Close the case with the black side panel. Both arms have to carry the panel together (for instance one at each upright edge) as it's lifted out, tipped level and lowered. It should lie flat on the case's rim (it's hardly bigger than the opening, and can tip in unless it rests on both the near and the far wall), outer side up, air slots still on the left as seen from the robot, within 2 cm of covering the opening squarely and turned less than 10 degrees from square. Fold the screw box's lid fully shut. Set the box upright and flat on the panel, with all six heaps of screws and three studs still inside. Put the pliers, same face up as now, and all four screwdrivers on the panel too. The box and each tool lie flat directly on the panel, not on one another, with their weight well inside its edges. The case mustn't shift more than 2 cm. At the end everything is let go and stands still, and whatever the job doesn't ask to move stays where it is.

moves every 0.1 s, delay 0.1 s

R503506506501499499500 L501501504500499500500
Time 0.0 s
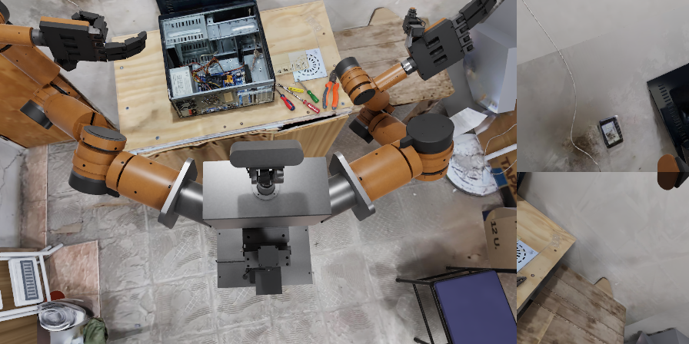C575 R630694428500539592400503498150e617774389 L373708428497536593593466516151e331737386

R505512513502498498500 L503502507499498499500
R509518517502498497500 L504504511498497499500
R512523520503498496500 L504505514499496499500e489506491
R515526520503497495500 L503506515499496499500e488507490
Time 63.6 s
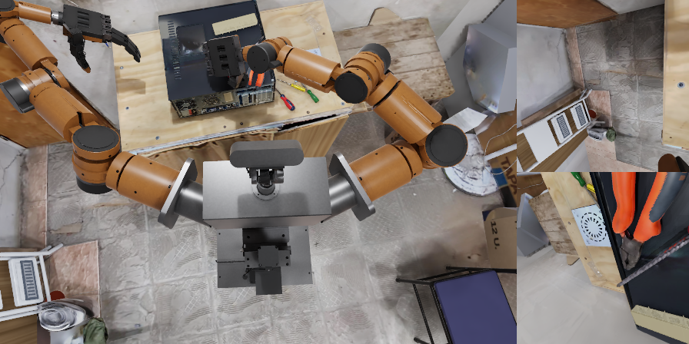C575 R477766432547575546574494433006e565687365 L350753428474581448552557563151e333721387

R500502499500500500522
R500499500500500500522
R501498500500500500521
R502498499500500500515
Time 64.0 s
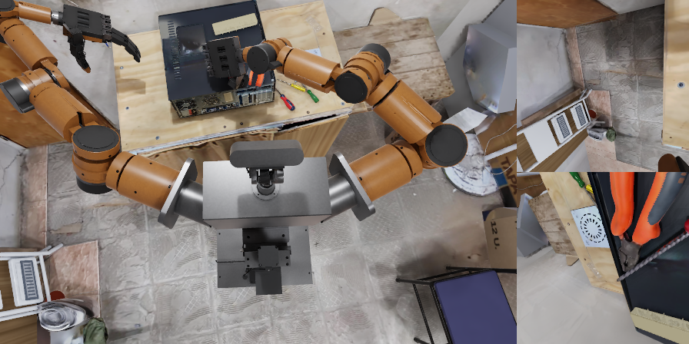C575 R477767432547575546574494433034e565687366 L350753428474581448552557563151e333721387

R501494499
R500490500
R500494500
hold
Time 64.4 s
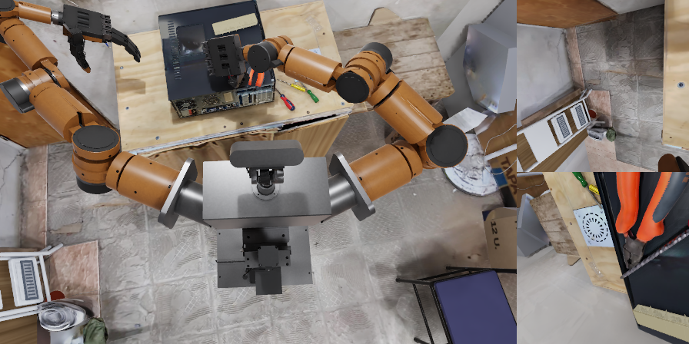C575 R477765432547575546574494433044e565685365 L350753428474581448552557563151e333721387

hold
hold
R500503501500498501500
R499507501500496501500
R499506500
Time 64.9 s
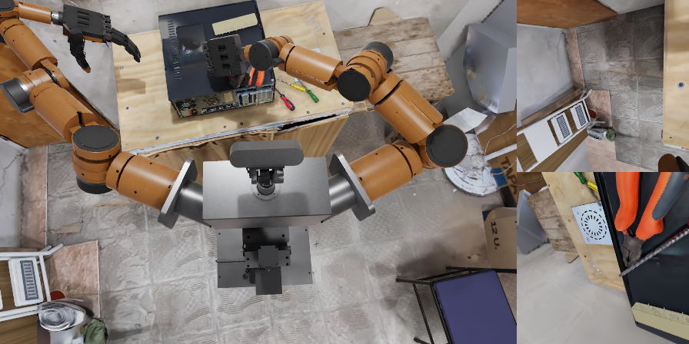C575 R477765432546575548576495435044e566685366 L350753428474581448552557563151e333721387

R499505500498498501500
R499506500499497501500
R500504500e495506495
R500503500e493506492
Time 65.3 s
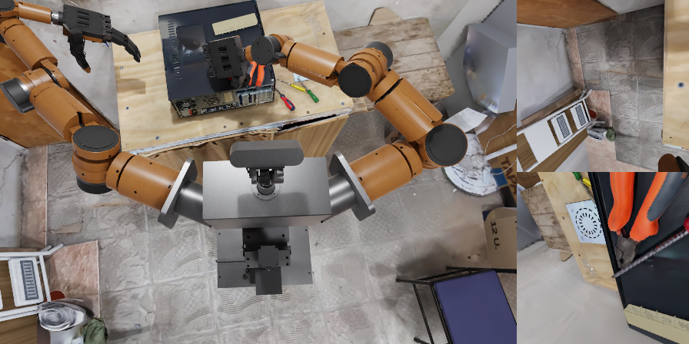C575 R477768432543577548578495438043e567686369 L350753428474581448552557563151e333721387

R501502502500499499500
R499502500499499500495
R499502501500500500495
R499502501500500500493
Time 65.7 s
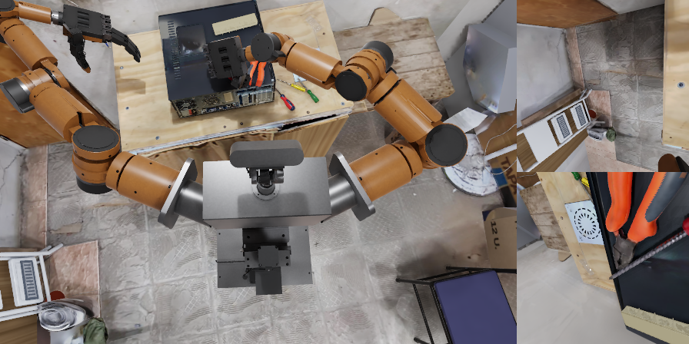C575 R476768432543577548579494439039e566688368 L350753428474581448552557563151e333721387

R498503501500500500493
R499502500
R500502500500500500490
R500501500500500500490
